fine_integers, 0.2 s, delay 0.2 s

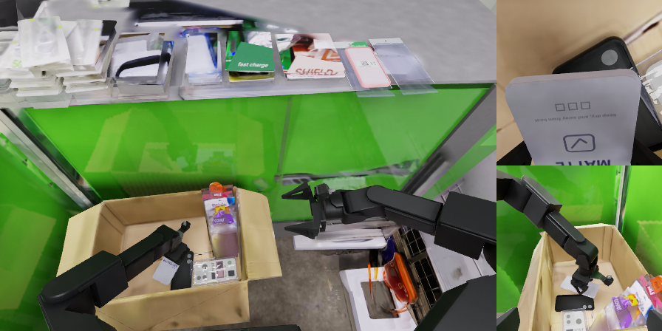R 389 -93 478, 5 98 -21, 100 -6 -4, 89. L 408 279 87, -8 5 -100, -52 -85 0, 69. Camera 92 50 1140, 56 -6 -83, -6 -100 3
38947,-9319,47850,-14223,-12988,-11078,8921,40772,27867,8699,-30003,8436,1402,6864

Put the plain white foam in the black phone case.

39302,-8968,48904,-14060,-13308,-11270,9051,40399,26159,7395,-31265,5635,1384,6363
